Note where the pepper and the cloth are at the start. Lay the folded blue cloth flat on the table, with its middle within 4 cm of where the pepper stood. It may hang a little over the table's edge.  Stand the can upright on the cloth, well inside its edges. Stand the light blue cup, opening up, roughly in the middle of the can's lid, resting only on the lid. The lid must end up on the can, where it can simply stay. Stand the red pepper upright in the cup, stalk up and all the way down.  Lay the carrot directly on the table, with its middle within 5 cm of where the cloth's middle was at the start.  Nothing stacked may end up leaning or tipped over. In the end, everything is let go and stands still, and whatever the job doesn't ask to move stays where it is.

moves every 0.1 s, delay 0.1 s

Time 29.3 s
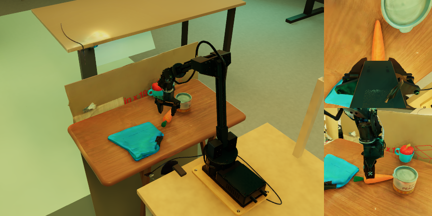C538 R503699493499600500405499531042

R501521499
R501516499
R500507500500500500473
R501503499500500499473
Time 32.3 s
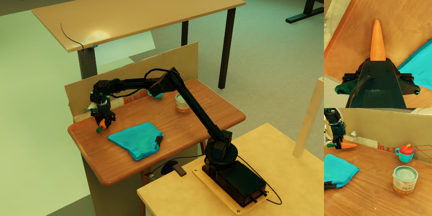C538 R446703480500600499405500531025

R499507499500500499518
R499502498500500499518
R499499498500500500512
R499499498
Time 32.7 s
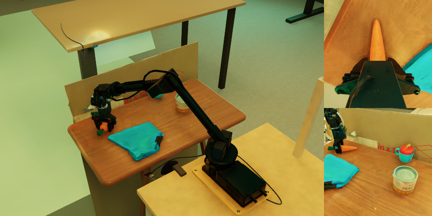C538 R446706480501600499405501531041

R499499499
R499499499
R499499499
R499499498
R500499498
hold
R498499499
R499499499
R499499498
R499499498
R498498499
R498498499
R499499498
R499499498
R499499499
R499498499
R499499498
hold
R498498499
R498498499
R499499498
R500500498
R499499498
R499499498
R499499498
R498499499
R498498499
R499499499
R496474500502499504500
R493449502504499507500
R503437506504500506500
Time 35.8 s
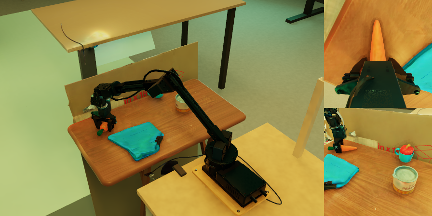C538 R446700481499600500405499531041

R514433511503502504500
R538454515505496501515
R557474518508488501515
R570483522508488500508
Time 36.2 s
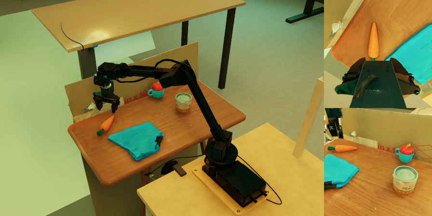C538 R457683483497600505402496520055

R571485522508489500500
R569485521508489500500
R568485520508489500500
R568486519508489501500
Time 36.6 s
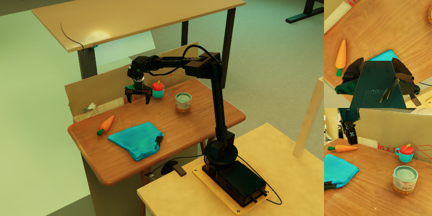C538 R484680491496599512400496499055

R567487518508490502500
R565488518508491501500
R564488518508492500500
R553493515506495500500
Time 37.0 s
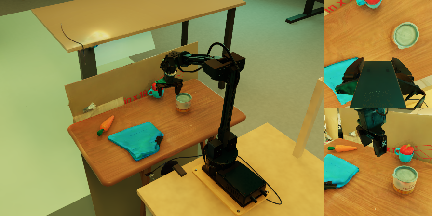C538 R510677499493598521402498478055

R544498512505497500500
R526515507499499499500
R512528503494502498500
R503520500495501499500
